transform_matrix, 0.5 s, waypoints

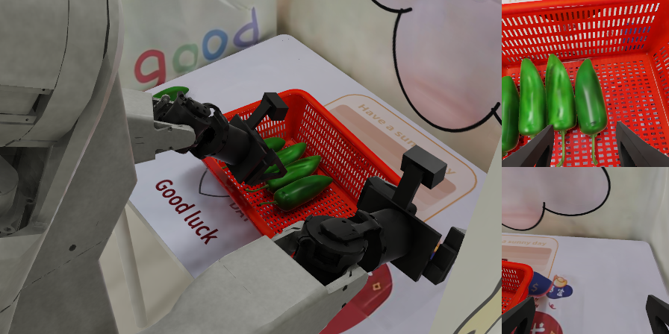R 439 -257 269, 92 -2 -38, -1 -100 2, 89. L 463 57 121, 70 -18 -69, -26 -97 -2, 50. Base. Head 0 61. Camera -76 -506 870, 47 54 -70, 75 -66 0
right matrix: 0.382 -0.013 0.924 0.439 0.017 -1.000 -0.021 -0.257 0.924 0.024 -0.382 0.269; gripper: 0.089
left matrix: 0.659 -0.261 0.705 0.463 -0.190 -0.965 -0.180 0.057 0.727 -0.015 -0.686 0.121; gripper: 0.050
base: 0.000 0.000 0.000
head: 0.000 1.073

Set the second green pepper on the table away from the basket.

right matrix: 0.385 -0.013 0.923 0.439 0.017 -1.000 -0.021 -0.257 0.923 0.023 -0.385 0.270
left matrix: 0.776 -0.170 0.608 0.522 -0.137 -0.985 -0.101 0.033 0.616 -0.005 -0.788 0.066; gripper: 0.051
